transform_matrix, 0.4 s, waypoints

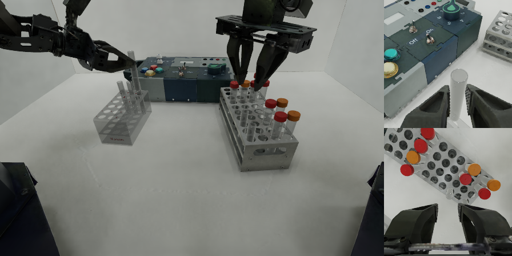R 219 -90 167, 2 2 -100, -77 -64 -3, 29. L 339 162 166, 53 -73 -43, -81 -59 0, 14. Camera -117 8 313, 80 2 -60, 1 -100 -2
right matrix: 0.644 -0.765 0.017 0.219 -0.765 -0.643 0.020 -0.090 -0.005 -0.026 -1.000 0.167; gripper: 0.029
left matrix: 0.250 -0.808 0.533 0.339 -0.352 -0.589 -0.728 0.162 0.902 -0.005 -0.432 0.166; gripper: 0.014

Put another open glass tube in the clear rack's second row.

right matrix: 0.638 -0.770 -0.006 0.219 -0.770 -0.638 -0.003 -0.095 -0.001 0.007 -1.000 0.148
left matrix: 0.254 -0.802 0.541 0.340 -0.345 -0.597 -0.724 0.165 0.904 -0.003 -0.428 0.162; gripper: 0.000
